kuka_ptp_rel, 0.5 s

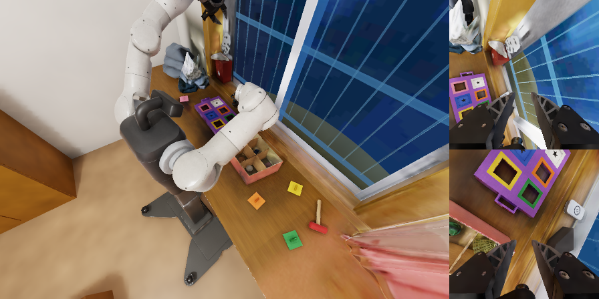R joints 26 -83 -46 -75 57 21 36, 540 14 171, 30 18 -94, 89 31 34, 33. L joints -51 -72 56 -28 136 26 72, 628 303 601, 69 0 -72, 66 -42 63, 32. Camera -110 -435 913, 41 40 -82, 70 -71 0

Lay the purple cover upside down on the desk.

R: PTP_REL {A1 -19.74, A2 -9.49, A3 10.42, A4 20.34, A5 21.62, A6 20.63, A7 -3.59}
R: GRIP(32.7)
L: GRIP(31.4)
